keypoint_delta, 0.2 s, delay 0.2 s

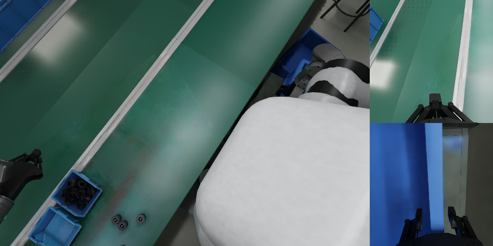R 439 924 317, -8 99 -15, -87 1 50, 42. L -409 605 52, 11 56 82, 92 25 -29, 0. Camera 889, 0 98 22, 100 0 0

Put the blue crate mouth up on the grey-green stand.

R501480503505500497497500502 L500500500500500500500500500
